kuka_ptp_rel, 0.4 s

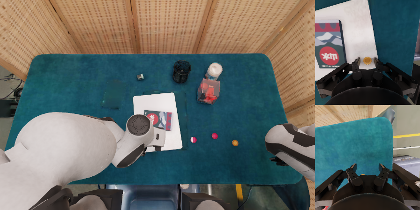R joints -12 -6 -32 -160 -7 155 13, 281 -504 105, 0 0 -100, -100 9 0, 74. L joints -28 11 -5 -161 7 171 9, 298 39 24, 0 1 -100, -100 9 0, 48. Camera 159 -22 860, 37 1 -93, 4 -100 0

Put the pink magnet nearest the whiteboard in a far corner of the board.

R: GRIP(74.3)
L: PTP_REL {A1 1.01, A2 -4.67, A3 -3.72, A4 1.04, A5 -4.18, A6 -5.80, A7 1.49}
L: GRIP(73.7)
